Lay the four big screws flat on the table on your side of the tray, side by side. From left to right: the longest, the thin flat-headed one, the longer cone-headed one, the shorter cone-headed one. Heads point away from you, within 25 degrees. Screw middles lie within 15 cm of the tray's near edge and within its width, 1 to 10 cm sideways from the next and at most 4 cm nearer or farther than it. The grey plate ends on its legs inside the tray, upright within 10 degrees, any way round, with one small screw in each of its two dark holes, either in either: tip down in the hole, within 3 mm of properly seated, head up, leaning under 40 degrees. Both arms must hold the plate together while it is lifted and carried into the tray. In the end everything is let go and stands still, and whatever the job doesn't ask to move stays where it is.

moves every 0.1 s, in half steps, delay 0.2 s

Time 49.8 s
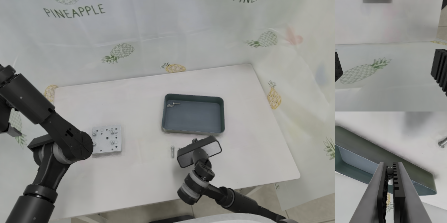C560 R527719337502578562404519478005e586715262 L395652326501600499515499401080e438649305

R505554497498528522500
R505546497498516512500
R504534499499508504500e526504513
R503526496e529504530
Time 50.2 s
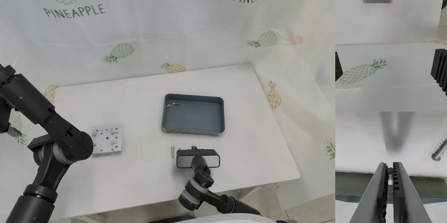C560 R527730336500580561400499501005e589717256 L395652326501600499515499401080e438649305

R503514505
R502508502
R502504500500500500514
R500502500500500500508e508500514
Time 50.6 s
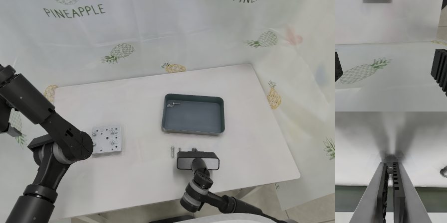C560 R527734336501580560400500502009e593718258 L395652326501600499515499401080e438649305

Re506500513
hold
hold
hold
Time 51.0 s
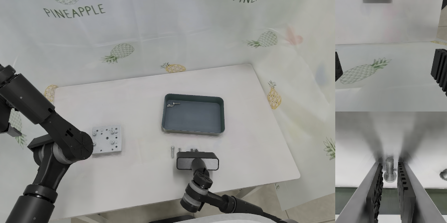C560 R527734336501580560400500502013e594718260 L395652326501600499515499401080e438649305

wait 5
R500482500499494496500
R500464502495488491500
R491444519493472481486
R482432531491456472486e476468614
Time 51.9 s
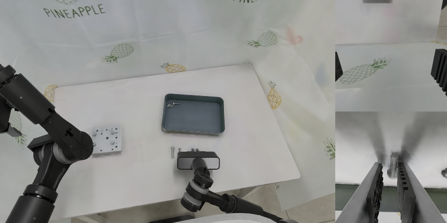C560 R528731335502581559400504497013e592716265 L395652326501600499515499401080e438649305

R470446556491450470500e484456635
R462464577492446466500
R464478587492446466500
R460486590491444470500
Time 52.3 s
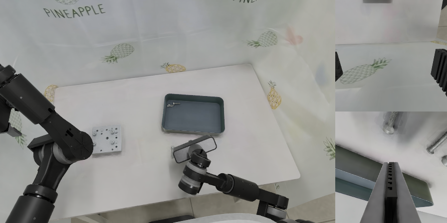C560 R522722344501586551413525458000e588709285 L395652326501600499515499401080e438649305

R463490591491444470500e503424620
R463490591491444470500e503412618
R466486600493442470500
R464486601493444472500
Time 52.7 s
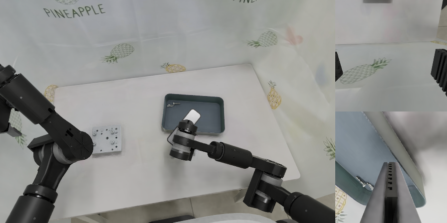C560 R513722362500591542448536423000e586695307 L395652326501600499515499401080e438649305

R461488595492450478500
R460488590493454482500
R471500572496470487500e467432537
R482512556497484491500e472452521
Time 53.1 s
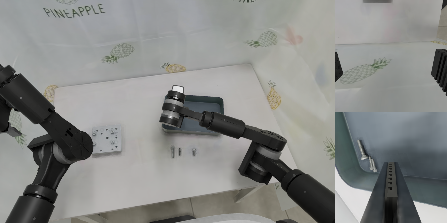C560 R504722381499594535491535407000e581679321 L395652326501600499515499401080e438649305

R492516535499490494500
R497516516
R497512506
R500508502
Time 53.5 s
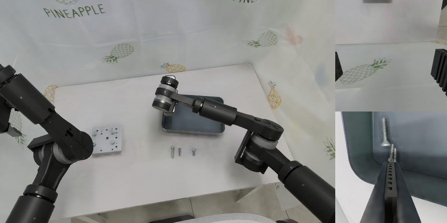C560 R502725389500594534500534406000e577671325 L395652326501600499515499401080e438649305

hold
hold
hold
hold
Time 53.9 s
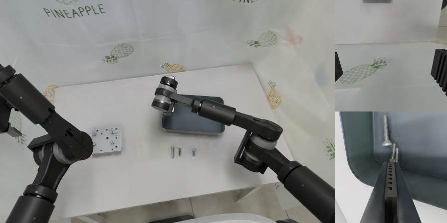C560 R502725389500594534500534406000e576671325 L395652326501600499515499401080e438649305

R500510510501514504500
R500520520501526508500
R498528524501528508500
R497532528501530508500
R499528518499516504500
R501520508
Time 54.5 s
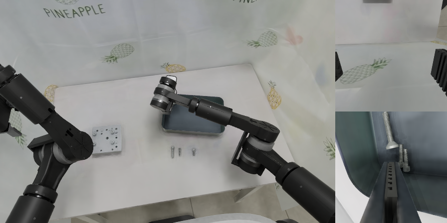C560 R501731395502594535478534409000e573671323 L395652326501600499515499401080e438649305

R501514504
R500508502
R500504498
R501500496e511494508
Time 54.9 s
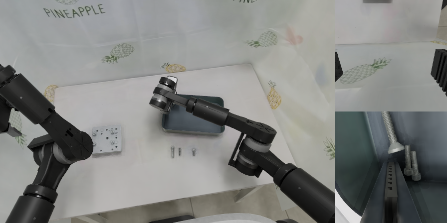C560 R501734396502594535476534409000e571671323 L395652326501600499515499401080e438649305

R502500486e519502509
R510500479
R507500471
R508502465
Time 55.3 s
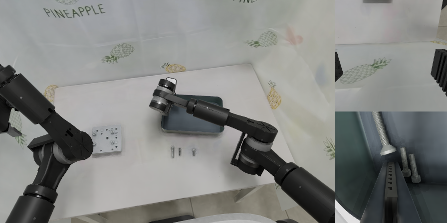C560 R501734393501594535477534409000e573672323 L395652326501600499515499401080e438649305

R506502468
R505504474
R503502482
R502502488
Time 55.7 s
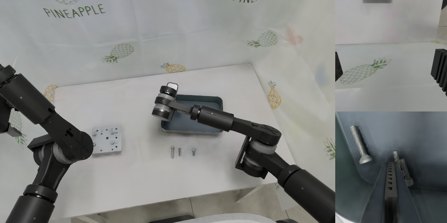C560 R502734387501594535477535409000e577675322 L395652326501600499515499401080e438649305

R503494494
R502486498
R498484487
R494484475
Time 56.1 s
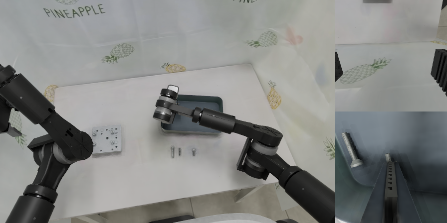C560 R503733385502594535477534409000e578677322 L395652326501600499515499401080e438649305

R493488470
R495490473
R496492479e507498505
R497494485e507496505
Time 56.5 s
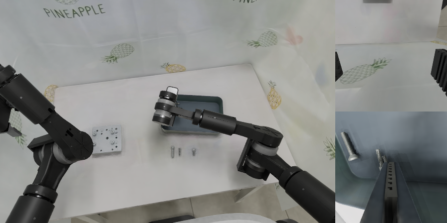C560 R502730379502594535477534409000e579677322 L395652326501600499515499401080e438649305

R499494494
R499498496
hold
hold
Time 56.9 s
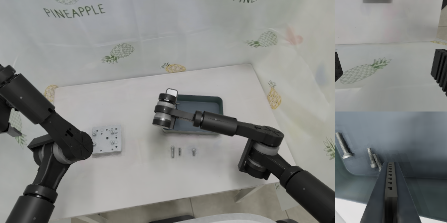C560 R501729377501594534477534409000e579677322 L395652326501600499515499401080e438649305

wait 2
R501500506499514506500
R500498512498528512500
R499498518496542520500
R498500520497554526500
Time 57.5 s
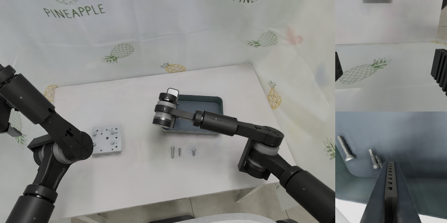C560 R502729378501594534466532412000e579677322 L395652326501600499515499401080e438649305

R499500518495558526500
R499500516494558523500
R499500516494558523500
R497500516493558525500e497494504
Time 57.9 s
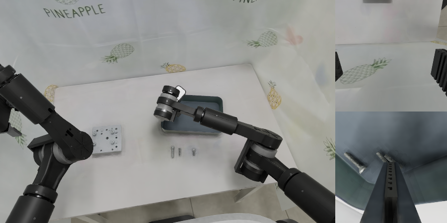C560 R502729383498595532426520436000e578678320 L395652326501600499515499401080e438649305

R497500518492558523500e499490508
R498498520494556521500
R499498518495544517500
R500500514494534513500
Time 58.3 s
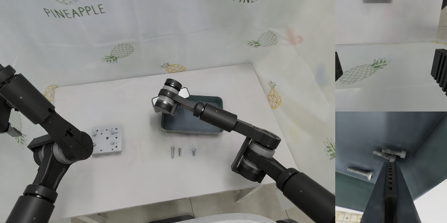C560 R502729387495595529403502476000e576678320 L395652326501600499515499401080e438649305

R500500510496524509500
R499498506499514506500e506488511
R499500504500510502500e508486514
R505498509500506500500
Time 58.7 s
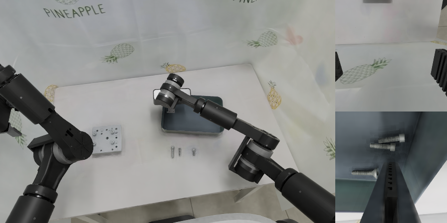C560 R501729388492596527400493495000e575677320 L395652326501600499515499401080e438649305

R501498504
hold
hold
hold
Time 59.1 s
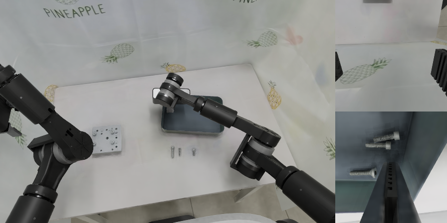C560 R501729389493596527400493497000e575676321 L395652326501600499515499401080e438649305

R493512505
R484524507
R491524506
R495518503
R500512502
R500508502e506490509
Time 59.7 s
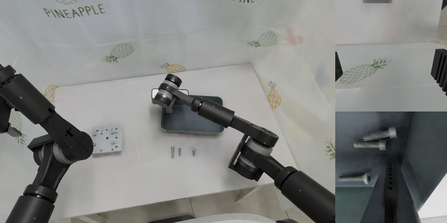C560 R500733391493596527400493498000e574675321 L395652326501600499515499401080e438649305

R498504498e510490512
R504498499
R503498484
R502500468
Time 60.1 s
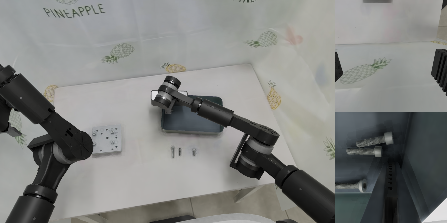C560 R499734390493596527400493498000e575675322 L395652326501600499515499401080e438649305

R509502463
R517502462
R521502461
R521504461e538520501
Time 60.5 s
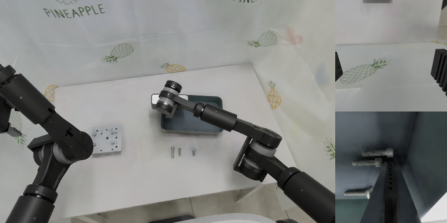C560 R501733383493596528400493498000e579679321 L395652326501600499515499401080e438649305

R518504465e534514502
R519502471
R512502478
R507502485
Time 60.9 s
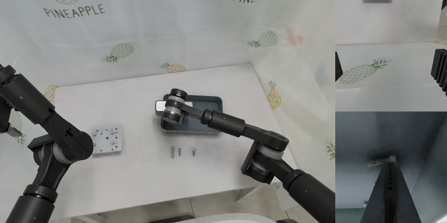C560 R505733376493596528400493498000e585683320 L395652326501600499515499401080e438649305

R505494493
R502484498
R508476512
R518472524
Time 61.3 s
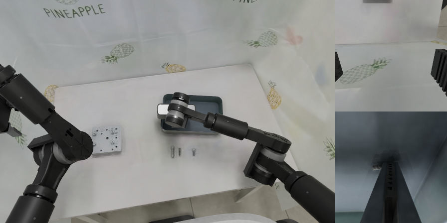C560 R506733374493596527400493498000e588684320 L395652326501600499515499401080e438649305

R523470531e518478524
R525468533
R522474526
R513484517
